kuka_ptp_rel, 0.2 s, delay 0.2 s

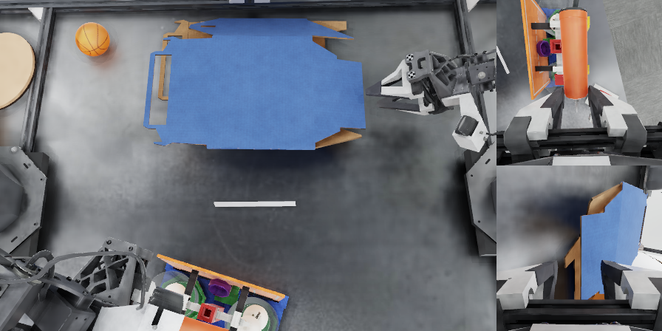R joints -68 -2 65 -86 -49 -57, 172 -216 76, 2 83 -56, 1 56 83, 48. L joints -32 -7 17 5 62 -16, -188 130 207, -10 -29 -95, -96 30 1, 32. Camera -173 -7 781, 30 2 -95, 0 -100 -2

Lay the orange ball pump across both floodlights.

R: GRIP(47.5)
L: PTP_REL {A1 0.07, A2 -0.01, A3 0.09, A4 -0.02, A5 -0.07, A6 0.11}
L: GRIP(21.5)
